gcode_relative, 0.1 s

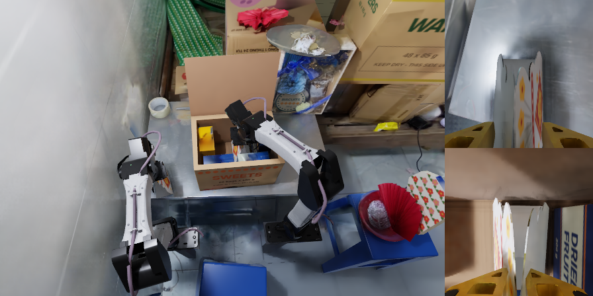R 339 -64 142, 40 0 -92, 3 -100 1, 7. L 218 276 127, 36 9 -93, 25 -97 1, 30. Camera -141 39 927, 49 -2 -87, -6 -100 -1

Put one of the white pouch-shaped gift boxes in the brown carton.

T1 G91 G1 X-0.1 Y0.0 Z-2.1 A0.0 B0.0 C0.0 S3.5
T2 G91 G1 X0.0 Y0.0 Z0.0 A0.0 B0.0 C0.0 S29.7
